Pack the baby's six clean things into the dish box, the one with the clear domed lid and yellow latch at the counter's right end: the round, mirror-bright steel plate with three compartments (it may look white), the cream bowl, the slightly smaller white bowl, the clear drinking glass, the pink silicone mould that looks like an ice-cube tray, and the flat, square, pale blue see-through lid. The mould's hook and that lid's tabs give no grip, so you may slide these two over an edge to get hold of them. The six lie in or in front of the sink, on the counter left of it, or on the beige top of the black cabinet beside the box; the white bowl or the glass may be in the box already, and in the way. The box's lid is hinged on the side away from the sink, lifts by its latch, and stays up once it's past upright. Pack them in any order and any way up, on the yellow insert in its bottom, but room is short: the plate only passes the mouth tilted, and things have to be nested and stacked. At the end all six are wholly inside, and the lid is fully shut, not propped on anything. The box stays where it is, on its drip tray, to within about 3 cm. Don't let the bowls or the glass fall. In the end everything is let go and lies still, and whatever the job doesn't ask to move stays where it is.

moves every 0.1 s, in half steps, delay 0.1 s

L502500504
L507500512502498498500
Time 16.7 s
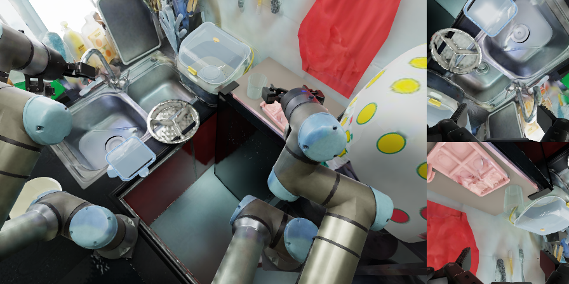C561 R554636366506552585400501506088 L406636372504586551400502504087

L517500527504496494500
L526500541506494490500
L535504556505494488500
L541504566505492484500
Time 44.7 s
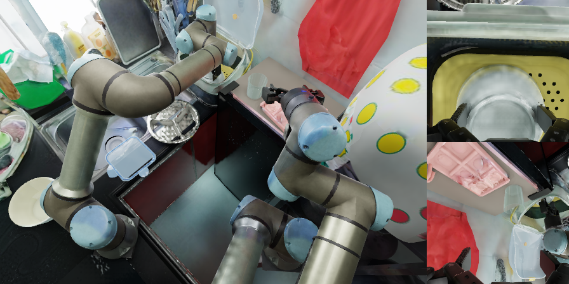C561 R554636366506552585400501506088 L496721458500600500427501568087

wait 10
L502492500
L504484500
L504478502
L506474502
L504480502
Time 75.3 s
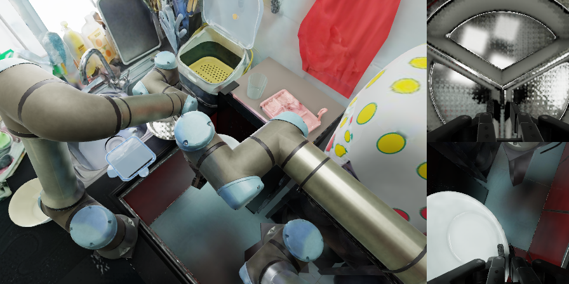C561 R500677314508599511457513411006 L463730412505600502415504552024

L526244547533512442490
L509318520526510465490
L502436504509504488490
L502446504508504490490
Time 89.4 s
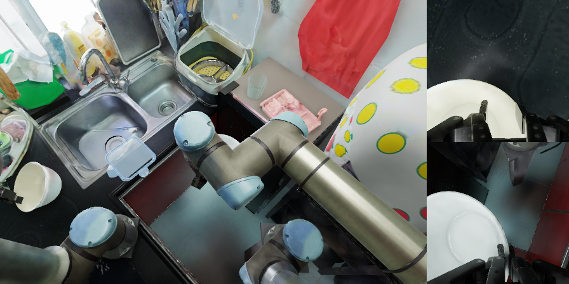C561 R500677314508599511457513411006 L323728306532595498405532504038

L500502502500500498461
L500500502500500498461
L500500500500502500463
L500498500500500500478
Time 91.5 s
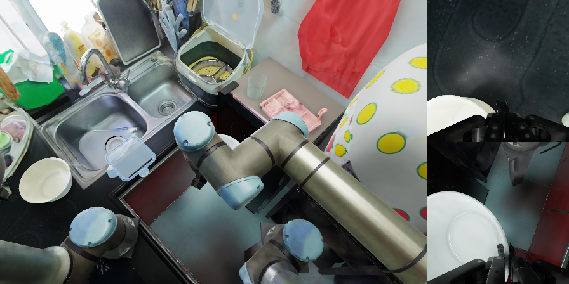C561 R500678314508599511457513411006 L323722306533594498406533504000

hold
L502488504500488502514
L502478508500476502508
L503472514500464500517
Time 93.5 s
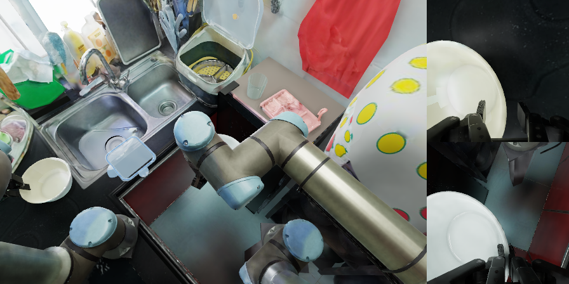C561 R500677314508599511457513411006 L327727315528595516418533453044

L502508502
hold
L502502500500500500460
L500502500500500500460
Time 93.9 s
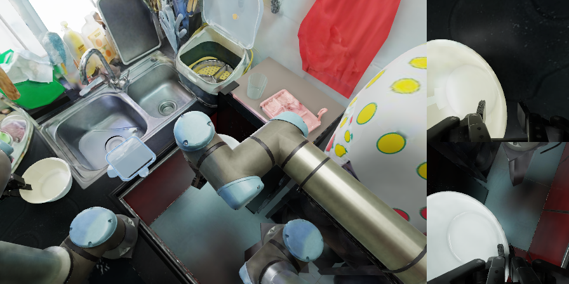C561 R500677314508599511457513411006 L327728315528595516418533453043

L500502500500500500460
L500502500500500500473
L500500500500500500487
L500502500500500500492
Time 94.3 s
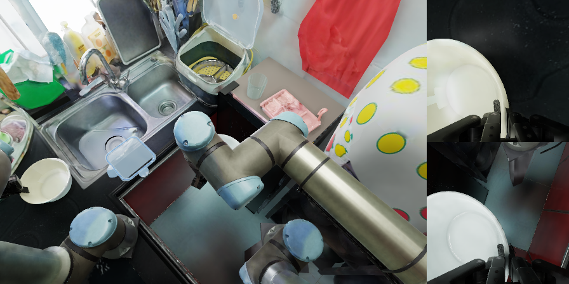C561 R500677314508599511457513411006 L327728315528595516418533453007

L500502500500500500492
L500502500500500500492
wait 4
L500492500
L500484500
L500476500
L498474500
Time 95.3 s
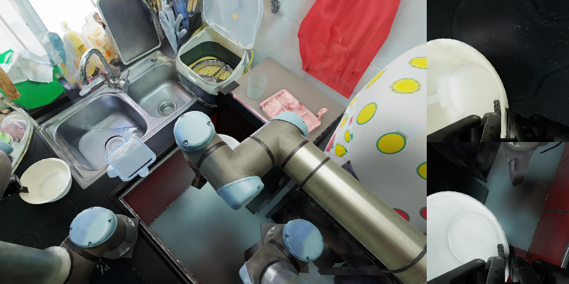C561 R500677314508599511457513411006 L327727315529594516418533453007

L498474500
L498474500
L498482500
L498490500
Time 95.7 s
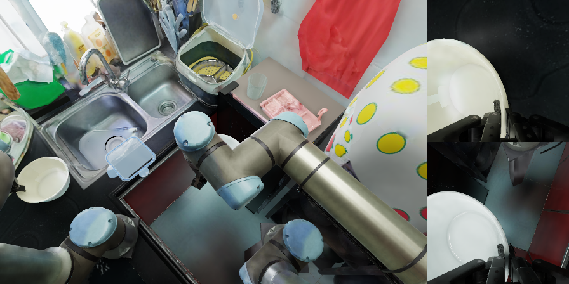C561 R500677314508599511457513411006 L327723315529594516418533453007

hold
hold
L498494510
L498484534500504500493
L498466572498510500493
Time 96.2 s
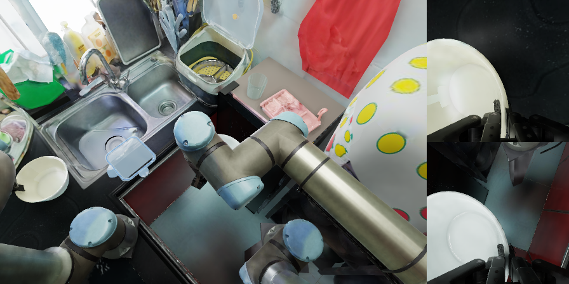C561 R500677314508599511457513411006 L327722316528595516418533453007

L504446614498514500493
L515430649498518502493
L535414679500522502493
L562398701500526502493
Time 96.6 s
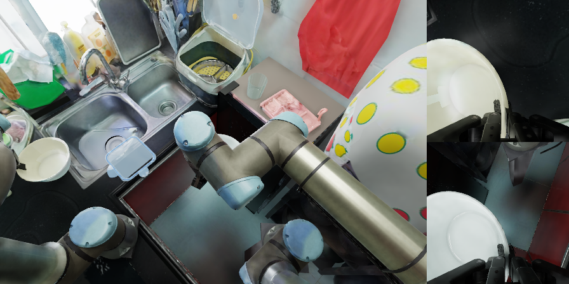C561 R500677314508599511457513411006 L328712337529595513414531460007

L595384716500528500493
L633374722500530500493
L669366714500532500493
L702360696500532500493
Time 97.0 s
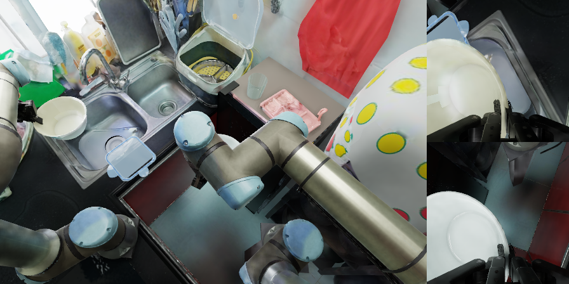C561 R500677314508599511457513411006 L346690375530595508408531476007

L640408619500520500493
L655408599500520498493
L684398587498524498493
L668406580500522500493
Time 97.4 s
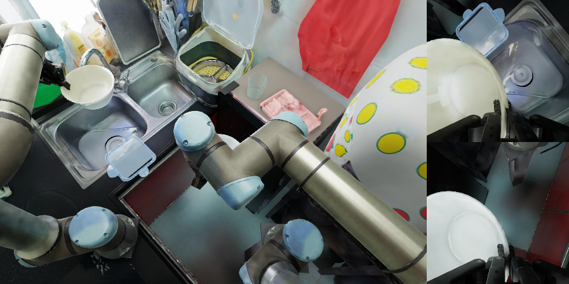C561 R500677314508599511457513411006 L376671399531595503405531490007

L667412554500520500493
L684406537500520500493
L748370536500528498493
L725390507498524498493
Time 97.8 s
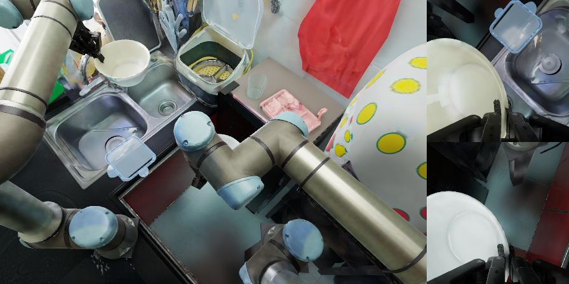C561 R500677314508599511457513411006 L411651410531595499405531505007

L694404488500522498493
L659422478500518498493
L617442478500514498493
L571464484498508498493
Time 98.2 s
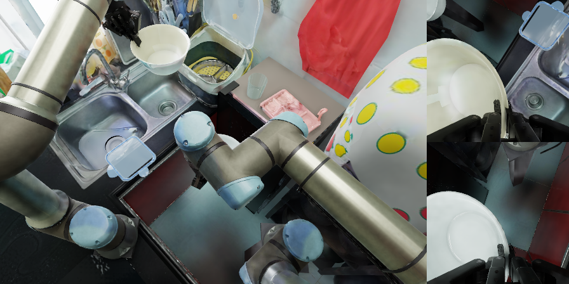C561 R500677314508599511457513411006 L446633408532595494407532518007

L534486492
L510498498
L502502500
hold
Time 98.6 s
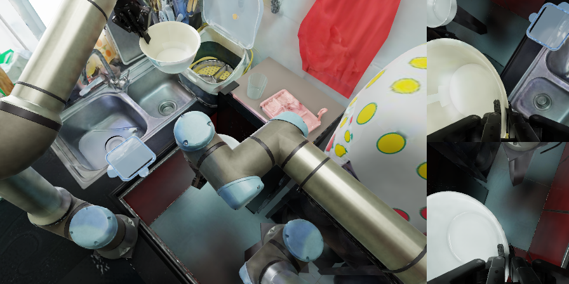C561 R500677314508599511457513411006 L450631407532595493407533519007

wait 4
L509514518
L529546565500496502493
L558596625500492504493
L585646674502488506493
L602694695500488508493
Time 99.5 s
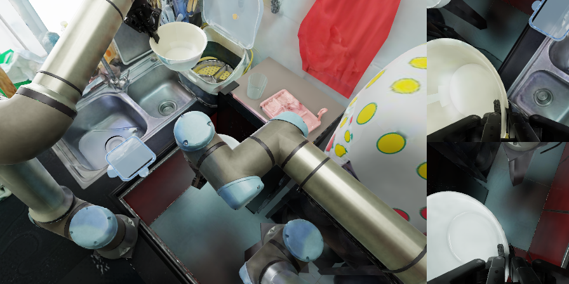C561 R500677314508599511457513411006 L457642421531595494406531516007

L608724695500486508493
L570652623500492506493
L565654605502492504493
L565660595502492504493
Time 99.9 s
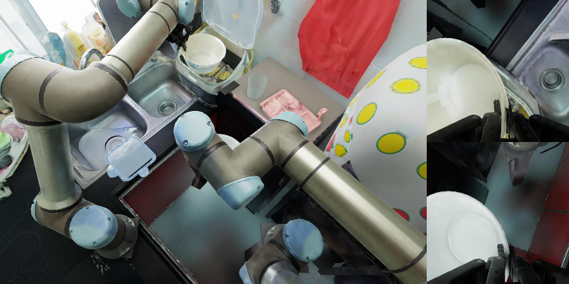C561 R500677314508599511457513411006 L473677451527596496404527510007

L575696606502490506493
L547630564500492504493
L521558527
L506512508
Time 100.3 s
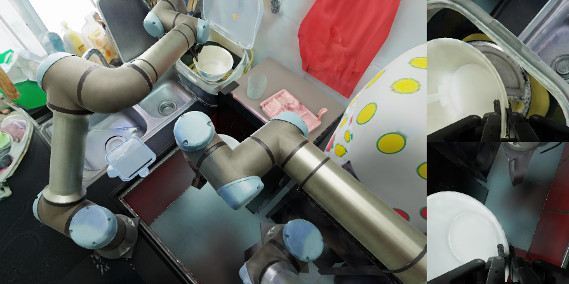C561 R500677314508599511457513411006 L483703465525597498403525505007

L504498502
L504498502
hold
hold
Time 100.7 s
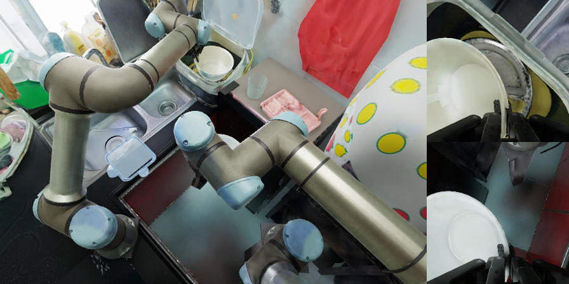C561 R500677314508599511457513411006 L483704466525597498403525505007

hold
L504510502
L506522506
L508532508
L506534506
L506530504
L504526502
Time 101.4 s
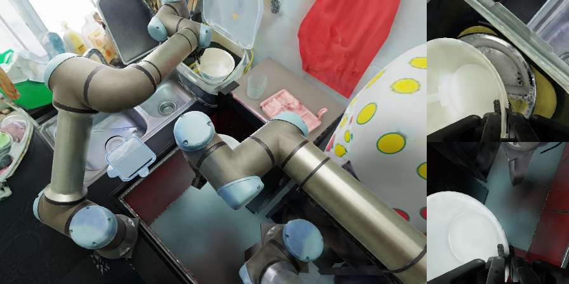C561 R500677314508599511457513411006 L485709467525597498403525505007

L502516502
L500510500
L498508498500500500517
L498508498500500500517
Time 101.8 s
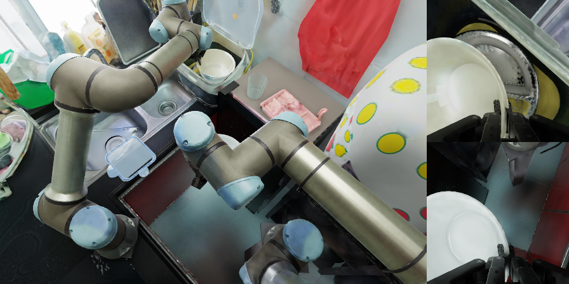C561 R500677314508599511457513411006 L486710468525597499403525505007

L498506496500500502517
L498500498500500502507
hold
hold
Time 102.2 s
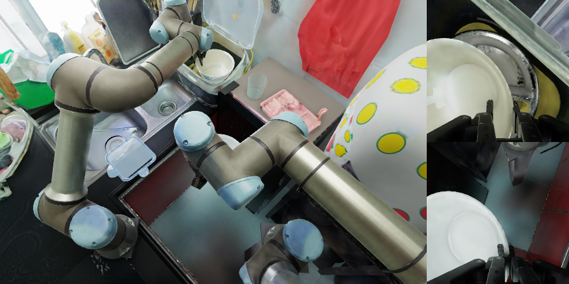C561 R500677314508599511457513411006 L485712467525597499403525505024

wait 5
L498488500
L494476500
L492466502
L490464502
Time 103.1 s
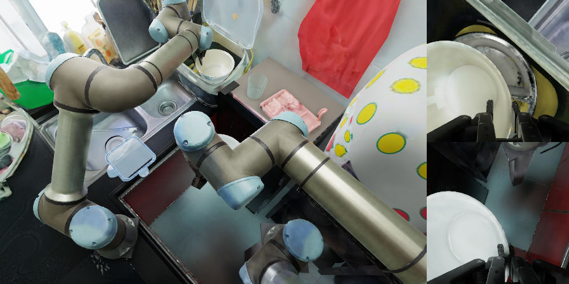C561 R500677314508599511457513411006 L485709467524597498403525505024

L492466502
L492466502
L494472504
L496484502
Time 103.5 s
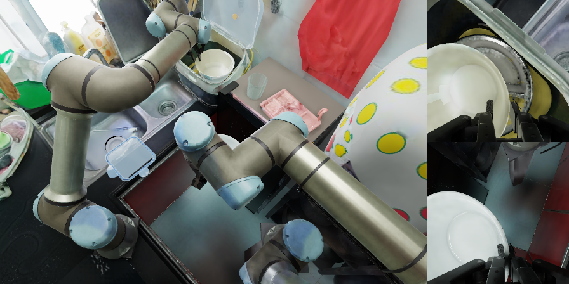C561 R500677314508599511457513411006 L483704467524597498403524505024

L498494502
hold
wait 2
L496494494502502498500
L479482477504508498500
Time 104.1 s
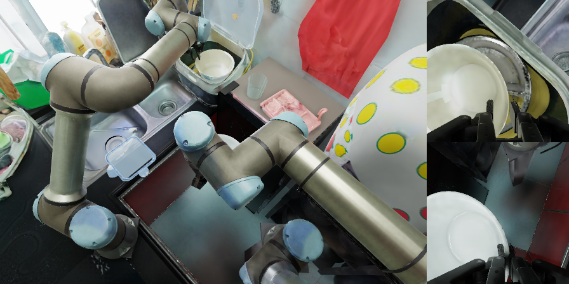C561 R500677314508599511457513411006 L483702467525597499403525505024

L457468448508516500500
L436456421512522499500
L425456402514524501500
L421462392516524499500
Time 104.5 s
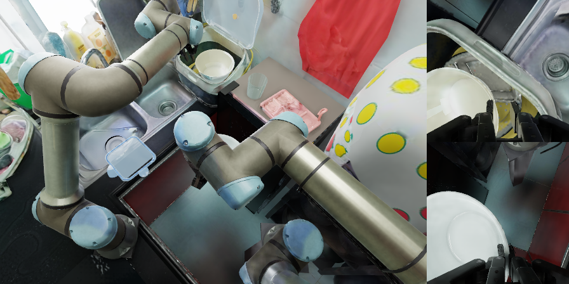C561 R500677314508599511457513411006 L475697457525597501404525516024

L425472394514524501500
L435482407512520501500
L459490438508512502500
L481498471504506500500
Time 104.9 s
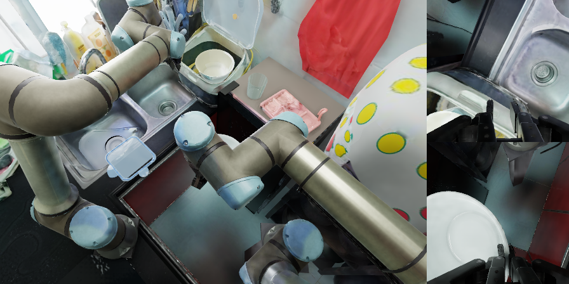C561 R500677314508599511457513411006 L462692439525597506407522531024

L496500494
hold
hold
hold
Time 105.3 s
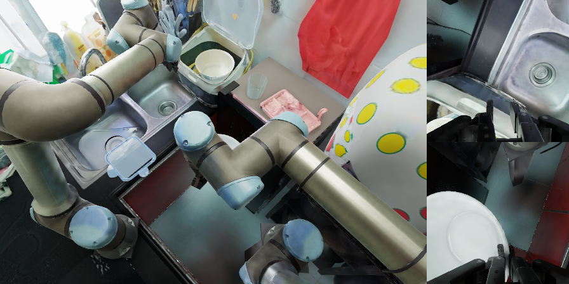C561 R500677314508599511457513411006 L460691437525596507408522533024

L490508496
L461526482500506504500
L418552462502512510500
L377574438505520516500
L348590413505524518500
L330602388503528520500
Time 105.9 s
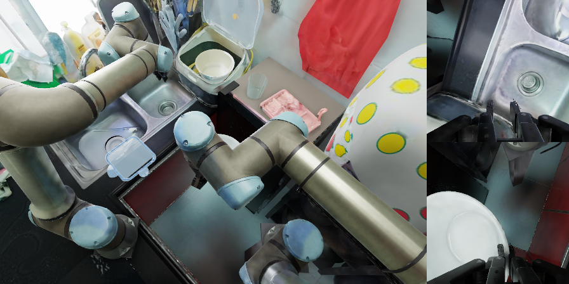C561 R500677314508599511457513411006 L445701429520598506410516541024

L323608366501530520500
L328608348499532520500
L340602340497532518500
L362590341497530516500
